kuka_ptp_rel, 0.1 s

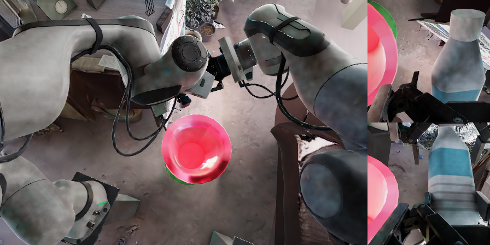R joints 10 34 13 -93 53 103 31, 509 98 415, -47 74 -48, 66 66 36, 63. L joints -19 -10 -11 -140 26 135 -2, 456 141 421, 27 24 -93, 65 67 36, 88. Camera 124 -16 1041, 34 13 -93, 35 -94 0

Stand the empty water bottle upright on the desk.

R: GRIP(22.8)
L: PTP_REL {A1 -0.02, A2 -0.07, A3 0.02, A4 -0.07, A5 0.15, A6 0.09, A7 -0.21}
L: GRIP(47.7)
